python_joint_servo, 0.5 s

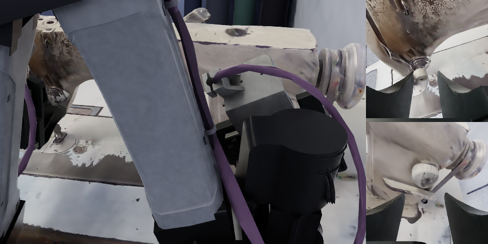R joints -81 107 34 74 -81 -29, 213 -504 131, 100 -1 0, -1 -87 49, 64. L joints -74 111 41 65 -59 6, 255 -164 120, 97 -25 -4, -26 -95 -17, 37. Camera -191 -429 421, 82 12 -57, 14 -99 1
right.servo_j([-1.421, 1.872, 0.585, 1.286, -1.418, -0.506])
right.gripper.move(0.064)
left.servo_j([-1.293, 1.932, 0.724, 1.141, -1.035, 0.110])
left.gripper.move(0.037)

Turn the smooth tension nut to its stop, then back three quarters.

left.servo_j([-1.336, 2.092, 0.810, 1.227, -1.089, 1.360])
